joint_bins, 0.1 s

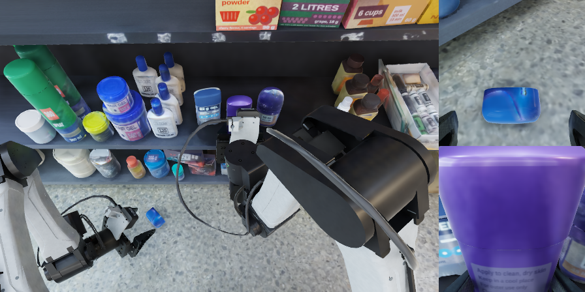R joints 35 128 40 76 33 6, 430 -39 49, 98 3 -18, 3 -100 0, 51. L joints 29 170 40 65 57 60, 277 220 -202, 60 -63 -49, -71 -70 2, 83. Camera 54 4 554, 53 0 -85, 0 -100 0

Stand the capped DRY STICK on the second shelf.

128 128 128 128 128 128 23 128 128 128 128 128 128 215
